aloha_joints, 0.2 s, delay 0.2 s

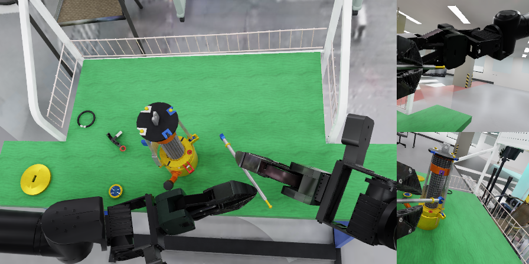R joints -16 -84 50 -120 -123 17 12, 397 -145 188, 43 81 -39, 18 -51 -84, 19. L joints -49 38 -104 -114 -35 13 22, 332 -166 192, 34 -94 2, -14 -7 -99, 7. Camera 160 -200 874, 38 19 -91, 10 -98 -16
[-0.852, 0.670, -1.822, -1.998, -0.603, 0.229, 0.386, 0.07, -0.284, -1.474, 0.864, -2.098, -2.154, 0.301, 0.203, 0.20]

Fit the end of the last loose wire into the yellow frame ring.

[-0.852, 0.670, -1.822, -1.998, -0.603, 0.229, 0.386, 0.00, -0.299, -1.423, 0.862, -2.069, -2.142, 0.324, 0.182, 0.21]
